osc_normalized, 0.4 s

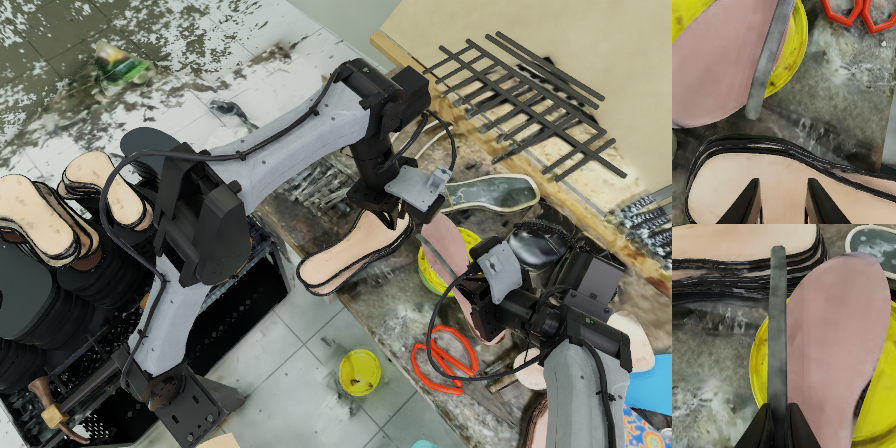R 435 -4 109, 8 74 -67, 99 -16 -5, 9. L 433 142 144, -1 -46 -89, -99 -12 7, 23. Camera 152 -4 766, 30 30 -91, 70 -72 -1

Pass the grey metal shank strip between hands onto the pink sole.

[0.114, -0.014, -0.112, -0.123, 0.031, -0.302, 0.99, -0.091, 0.368, -0.034, -0.037, -0.040, 0.705, 0.51]
